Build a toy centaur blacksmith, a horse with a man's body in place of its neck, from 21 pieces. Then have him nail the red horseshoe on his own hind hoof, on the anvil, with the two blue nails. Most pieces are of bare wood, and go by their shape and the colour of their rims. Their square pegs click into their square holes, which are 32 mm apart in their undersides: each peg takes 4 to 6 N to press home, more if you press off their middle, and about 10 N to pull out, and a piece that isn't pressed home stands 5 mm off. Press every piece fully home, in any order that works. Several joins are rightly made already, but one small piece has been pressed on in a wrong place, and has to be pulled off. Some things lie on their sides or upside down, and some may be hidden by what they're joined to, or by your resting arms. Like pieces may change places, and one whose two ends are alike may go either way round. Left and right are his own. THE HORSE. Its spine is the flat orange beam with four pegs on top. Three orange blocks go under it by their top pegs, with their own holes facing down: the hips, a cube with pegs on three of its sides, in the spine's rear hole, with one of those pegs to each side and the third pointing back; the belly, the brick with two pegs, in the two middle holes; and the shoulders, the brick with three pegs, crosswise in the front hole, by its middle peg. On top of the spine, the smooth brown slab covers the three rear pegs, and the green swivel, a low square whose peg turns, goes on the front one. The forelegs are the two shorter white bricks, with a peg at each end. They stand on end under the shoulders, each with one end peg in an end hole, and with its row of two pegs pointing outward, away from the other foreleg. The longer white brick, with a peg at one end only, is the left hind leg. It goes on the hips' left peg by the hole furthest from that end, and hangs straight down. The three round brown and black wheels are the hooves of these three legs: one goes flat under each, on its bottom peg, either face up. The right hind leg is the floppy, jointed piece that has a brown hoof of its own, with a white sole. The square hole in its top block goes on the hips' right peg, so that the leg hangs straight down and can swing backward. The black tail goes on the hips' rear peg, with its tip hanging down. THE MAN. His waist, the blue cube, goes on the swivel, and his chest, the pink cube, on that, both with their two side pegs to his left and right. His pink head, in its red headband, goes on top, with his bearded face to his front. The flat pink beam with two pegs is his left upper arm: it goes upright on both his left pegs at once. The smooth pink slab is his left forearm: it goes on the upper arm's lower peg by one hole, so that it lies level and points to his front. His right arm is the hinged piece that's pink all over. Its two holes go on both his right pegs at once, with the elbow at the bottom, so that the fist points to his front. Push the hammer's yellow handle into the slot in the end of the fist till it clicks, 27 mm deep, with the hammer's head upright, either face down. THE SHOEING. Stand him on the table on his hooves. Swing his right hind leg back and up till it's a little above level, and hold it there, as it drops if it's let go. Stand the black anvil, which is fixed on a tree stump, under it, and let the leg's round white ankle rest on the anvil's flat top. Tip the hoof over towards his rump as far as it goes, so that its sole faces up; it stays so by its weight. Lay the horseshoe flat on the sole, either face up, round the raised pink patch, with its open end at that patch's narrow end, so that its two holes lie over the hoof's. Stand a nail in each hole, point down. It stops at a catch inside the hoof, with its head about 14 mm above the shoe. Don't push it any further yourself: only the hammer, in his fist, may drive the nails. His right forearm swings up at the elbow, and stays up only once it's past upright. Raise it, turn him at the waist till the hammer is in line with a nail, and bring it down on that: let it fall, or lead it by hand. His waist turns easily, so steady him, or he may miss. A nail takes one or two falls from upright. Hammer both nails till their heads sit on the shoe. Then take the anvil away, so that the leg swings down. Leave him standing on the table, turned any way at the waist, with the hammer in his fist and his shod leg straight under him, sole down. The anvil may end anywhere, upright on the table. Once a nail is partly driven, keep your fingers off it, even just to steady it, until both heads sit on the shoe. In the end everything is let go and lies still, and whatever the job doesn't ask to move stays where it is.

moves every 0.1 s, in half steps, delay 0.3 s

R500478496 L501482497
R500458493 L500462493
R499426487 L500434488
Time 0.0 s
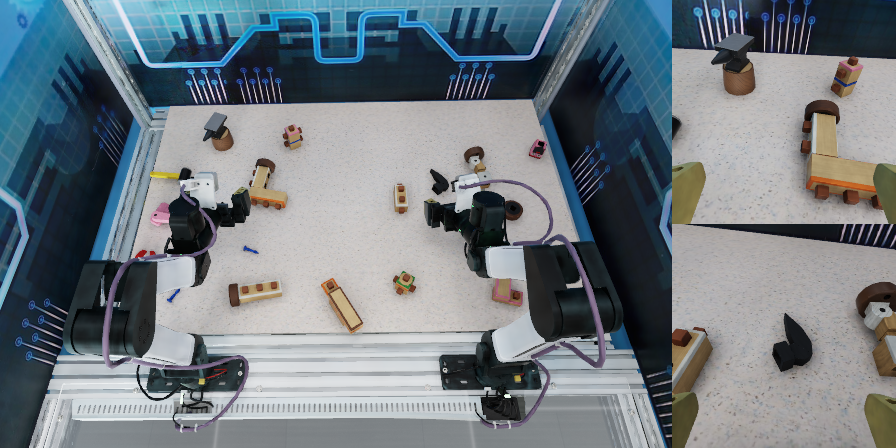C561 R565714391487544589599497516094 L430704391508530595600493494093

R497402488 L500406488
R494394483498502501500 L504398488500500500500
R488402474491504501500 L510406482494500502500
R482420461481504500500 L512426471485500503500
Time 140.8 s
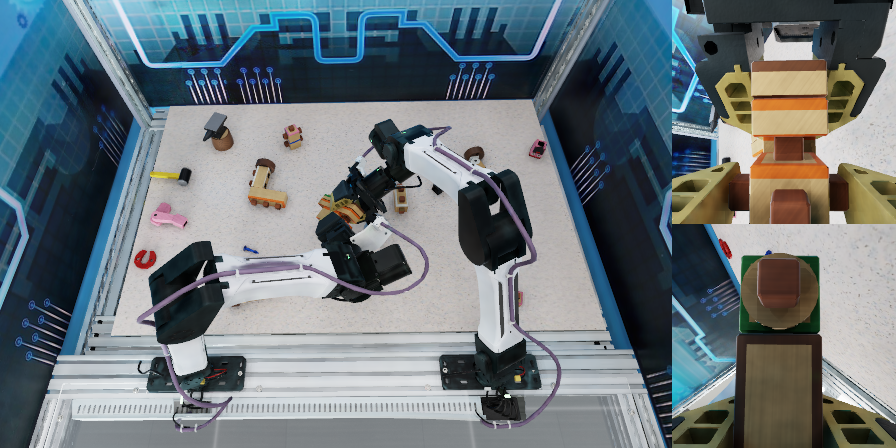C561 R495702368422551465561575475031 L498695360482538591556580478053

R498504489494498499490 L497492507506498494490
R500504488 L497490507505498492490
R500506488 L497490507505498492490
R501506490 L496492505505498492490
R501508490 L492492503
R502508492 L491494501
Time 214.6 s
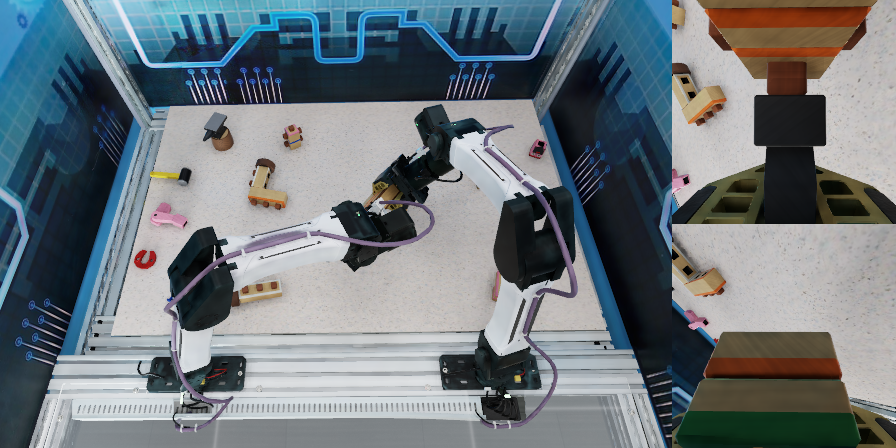C561 R520700376434575494563551442031 L499702356480579559562557445014

R490498488
R495500492
R497500495
R495502496
R494502494
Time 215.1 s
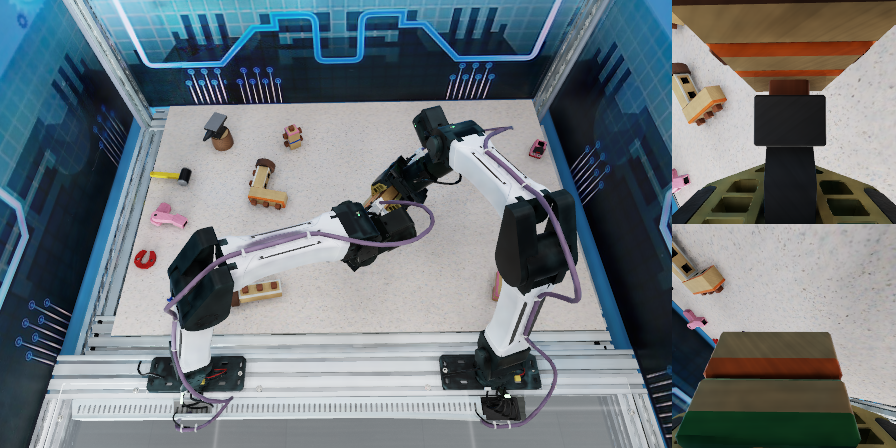C561 R519700375435576495564551442031 L499702356480579559561557445014

R494502494
R495502496
R495502496
R494502494
R494502494
R494502494
R494502494
R495502496
R495502496
R495502496
R495502496
R495502496
R495502496
R495500496
R498500497
R498500497
R498500497
R498500497
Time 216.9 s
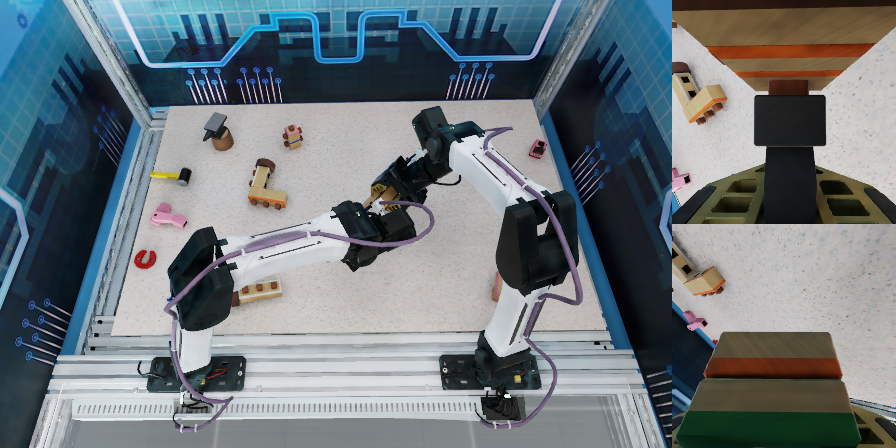C561 R519700375435576496564551442031 L499702356480579558561557445014

R498500497
R498500497
R498500497
R492498484493498504490 L504498507503500498490
R487494473488496508490 L509496513504498495490
R483492463485494510490 L511494517507498493490
R481490455483492511490 L513494520509498492490
R478488450481492512490 L515494524511496491490
R484488456482492509490 L515494524509496492490
R484486453480492510490 L516492525511496491490
R481484448479492511490 L518492529512496490490
R479484442477490512490 L519492530514496489490
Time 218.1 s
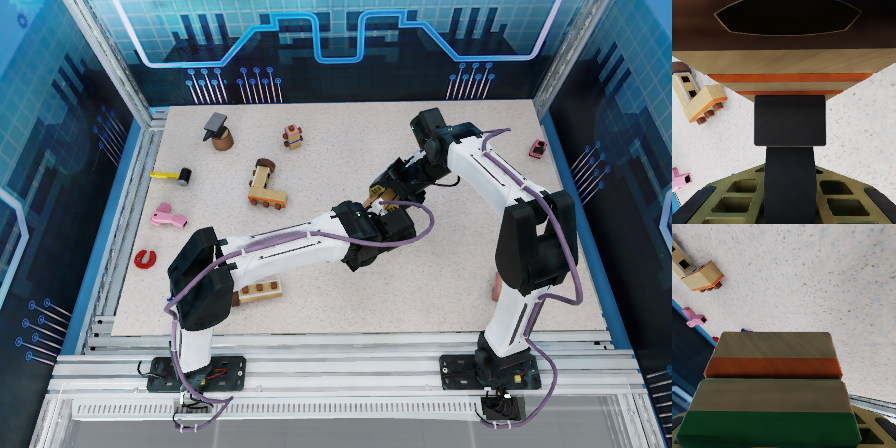C561 R518700374434575494563551442031 L499702356479579558561557445014

R478482436475490513490 L522492534513496487490
R476482432474488515490 L522490534515496486490
R477482434474488515490 L522490534515496486490
R477482434474488515490 L522490534515496486490
R477482434474488515490 L522490534515496486490
R477482434474488515490 L522490534515496486490
R477482434474488515490 L522490534515496486490
R477482434474488515490 L522490534515496486490
R477482434474488515490 L522490534515496486490
R477482434474488515490 L522490534515496486490
R477482434474488515490 L522490534515496486490
R477482434474488515490 L522490534515496486490
R480484446479490511490 L517492527512496490490
R485488458482494509490 L514494522509496492490
R489490469487494506490 L508496516507498496490
R494494480492496505490 L505496511505498497490
R497496488495498503490 L500498507502498499490
R500498496498500501490 L497500502501498502490
R502500499500500500490 L496500500499500503490
R503500501 L496500500
R503500505502502499490 L493500497
R505502511505502497490 L490502495498500504490
R508504516507504496490 L487502491497500507490
R510506520508504495490 L485502488495500508490
R510506520508504495490 L485502488495500508490
R510504520508504495490 L485502491495500508490
R510506520507504496490 L486502493494500506490
R510506520507504496490 L486502493494500506490
R510504520508504495490 L487502491496500505490
R510504520508504495490 L487502491496500505490
R510506520507504496490 L487502491496500505490
R510504520508504495490 L487502491496500505490
R510506520508504495490 L487502491494500506490
R510506520507504496490 L487502491496500505490
R510504520507504496490 L487502491496500505490
R510506520508504495490 L487502491496500505490
R510506520508504495490 L487502491496500505490
R510504520508504495490 L487502491496500505490
R510504520507504496490 L487502491496500505490
R510504520507504496490 L487502491496500505490
R510504520508504495490 L487502491496500505490
R510504520508504495490 L487502491496500505490
R510504520507504496490 L487502494496500505490
R513504520507504496490 L488502493496500505490
R513504520507504496490 L491502494
R513504520507504496490 L491502494
R513504520507504496490 L490502495
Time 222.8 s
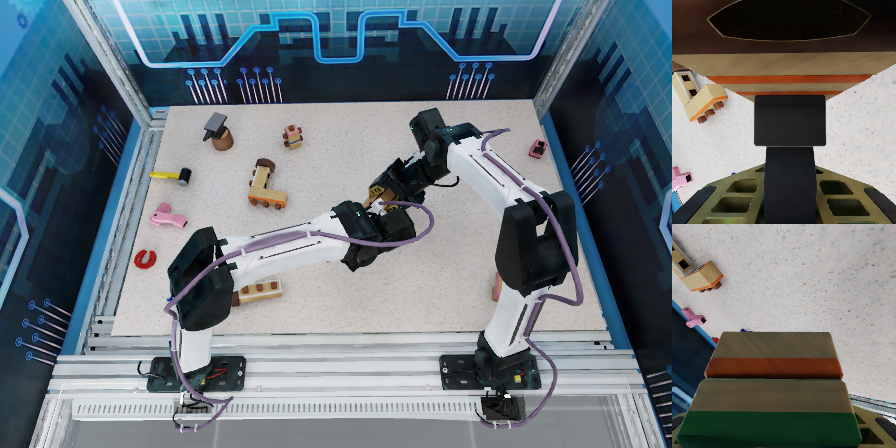C561 R518700374434575495563551442031 L498702355479579558561557445014

R513504520507504496490 L491502494
R513504520507504496490 L491502494
R512504519507504496490 L491502494
R505502508503502498490 L493502497499500503540
R501500497500498500490 L495502503500498500540
R500498496 L495502503500498500540
R500498493 L497502502501498502535
R516494495502496496490 L502478485501500502529
R528490496506494491490 L508456469500500500511
R546484497514490484490 L494440475494492499500
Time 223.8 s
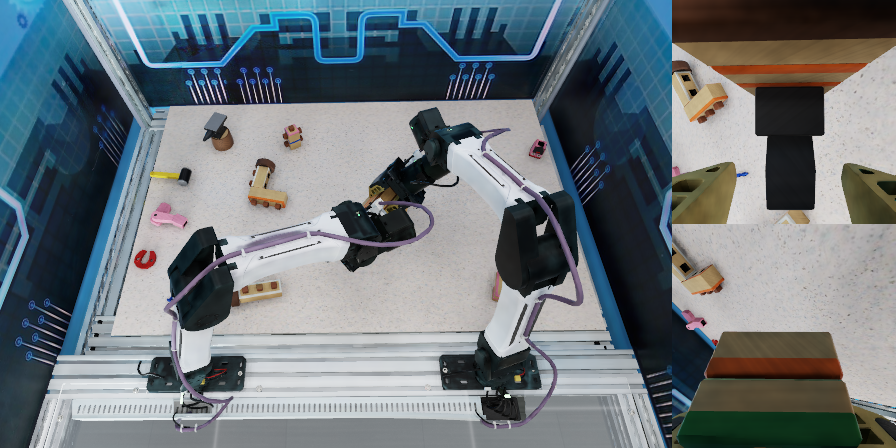C561 R518700374435576496564551442031 L498702355479579558561557445067

R557474497518486479490 L479436485488488496500
R560468497521486477490 L451468512480482499500
R555464493523484476490 L432500534473478498500
R550466489521484477490 L425518550472478497500
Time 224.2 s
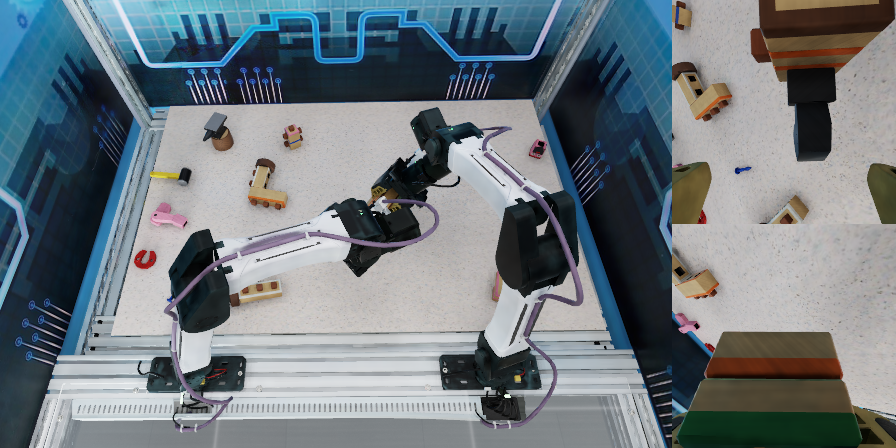C561 R521701375439579497567550446031 L500696353480579558561556445087

R537472488514486481490 L451514534479488497500
R531476489514488481490 L461518528480492494500
R526476493516488480490 L461522532479492492500
R523474492519486478490 L452528543475490490500
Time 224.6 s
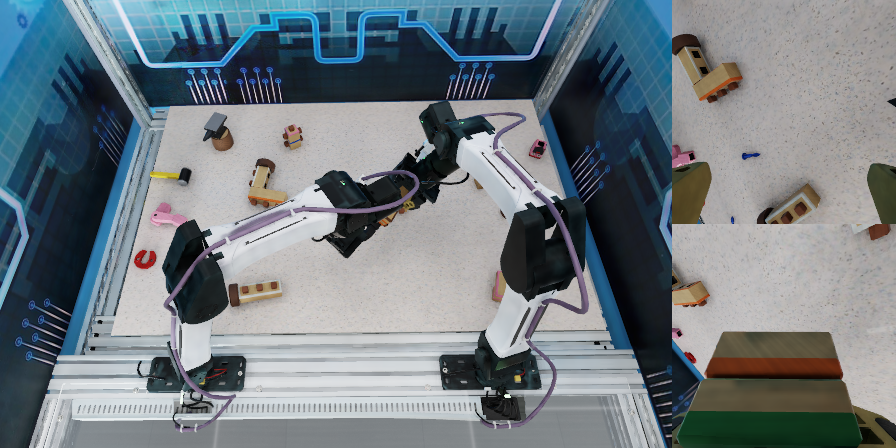C561 R527698376447585503575548455031 L490695361474584548569551448087

R519474493517488482490 L460524538480492491500
R509474492519488481490 L468528539484494489500
R505476492520486480490 L471534544484494486500
R501476494523486476490 L466540555485490484500
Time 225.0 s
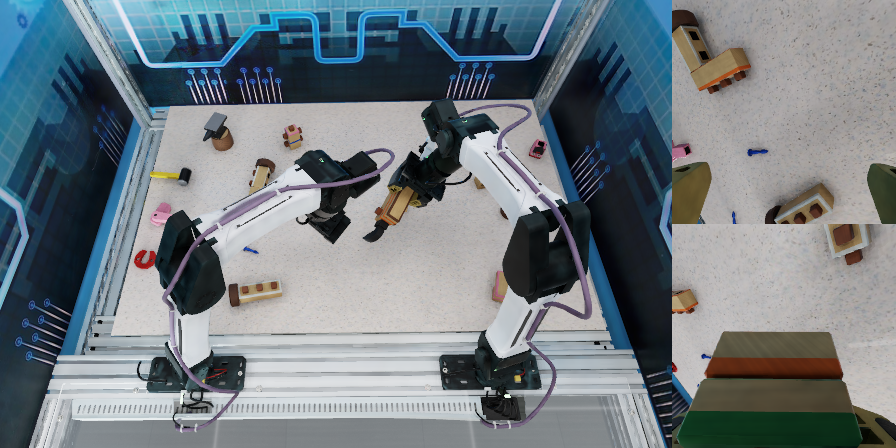C561 R531697377455589507581544461031 L481697367473588538574544450087

R504478495517488482490 L473538546489492486500
R504478500519488481490 L476542548492492484500
R505476504522488479490 L479550552494494480500
R503474505528486477490 L468554561495492477500
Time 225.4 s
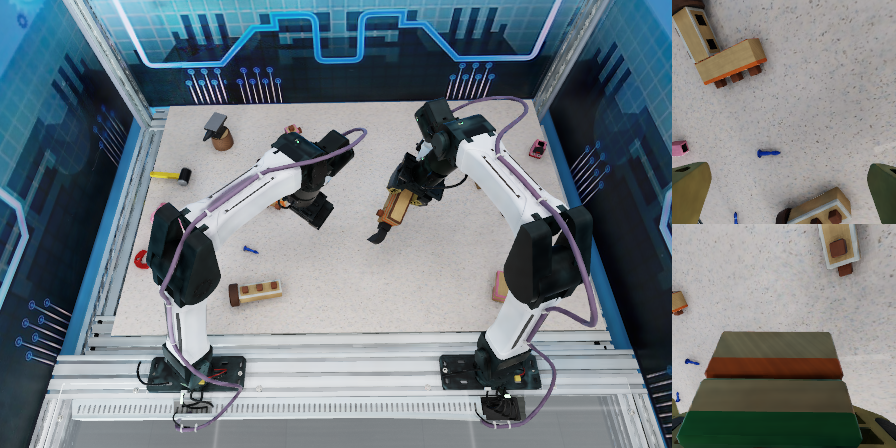C561 R531696377463592512586539468031 L473698374474592531579538453087

R502472506524488482490 L474546552497492481500
R504472509527490483490 L478542555500492478500
R503476512526490481490 L480544558504494476500
R500478512528488477490 L472548568506492472500
